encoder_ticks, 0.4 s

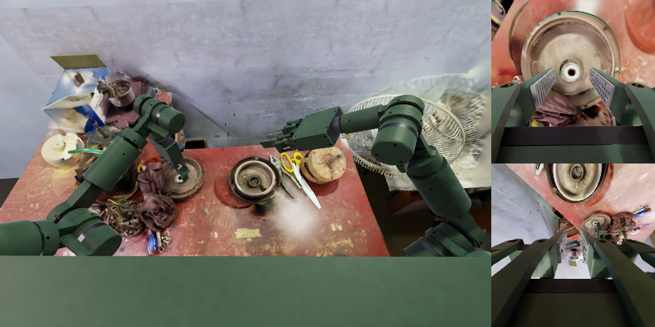R joints 134 -88 47 101 40 -83 -1, 530 -69 272, 35 61 -71, -86 50 0, 22. L joints -118 -104 120 -70 -3 101 7, 544 245 52, 1 0 -100, -65 -76 0, 58. Torso joints 246. Base. Head 0 58. Camera 115 -3 811, 53 0 -85, 0 -100 0
3572,1050,2586,3196,2498,1104,2041,22,705,862,3412,1250,2018,3195,2132,58,246,0,0,2048,2048,2707

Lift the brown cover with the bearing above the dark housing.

3572,1050,2586,3196,2498,1104,2041,22,715,868,3411,1283,2020,3152,2135,60,246,0,0,2048,2048,2705
